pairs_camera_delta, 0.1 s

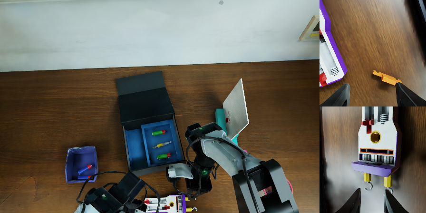R 99 279 841, -22 84 50, -2 -52 85, 24. L -64 350 793, 32 56 76, -33 82 -47, 45. Camera 941, -1 -47 -88

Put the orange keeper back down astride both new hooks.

R: position x=+1 y=+0 z=-1 rotation rx=+0.1 ry=+0.1 rz=-0.1 grip=+1 | L: position x=-11 y=+11 z=-6 rotation rx=+9.3 ry=-3.8 rz=+21.0 grip=-1
